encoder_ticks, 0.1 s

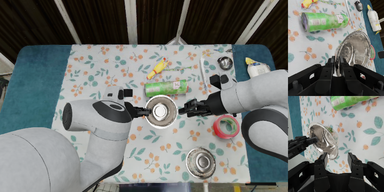R joints -101 68 92 -147 -37 130 -23, 423 -157 203, -3 64 -77, 4 -76 -64, 42. L joints -9 -1 -20 -148 -104 158 28, 433 -7 164, 33 -60 -73, -19 -80 57, 9. Camera 199 -12 850, 40 2 -92, 6 -100 0
903,2817,3092,379,1624,3524,1786,42,1948,2038,1816,363,866,3841,2365,9

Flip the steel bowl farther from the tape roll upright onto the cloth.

868,2795,3113,354,1628,3537,1865,50,1948,2038,1817,363,865,3841,2365,0
